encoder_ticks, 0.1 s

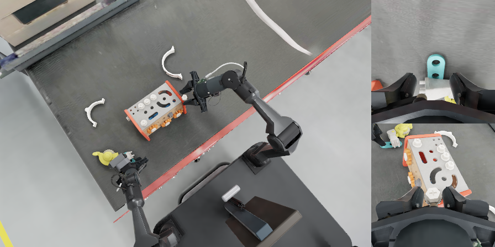R joints 2 92 -87 42 64 99, 393 -145 246, 43 61 -67, 90 -39 22, 29. L joints -8 90 -53 5 37 -17, 339 218 55, 36 -3 -93, -1 100 -3, 48. Camera 165 47 1021, 18 -15 -97, -64 -77 1
2076,3099,1058,2522,2778,3170,29,1955,3071,1441,2104,2465,1857,48

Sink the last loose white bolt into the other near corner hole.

2093,3158,1009,2577,2738,3283,0,1955,3091,1446,2127,2463,1856,49
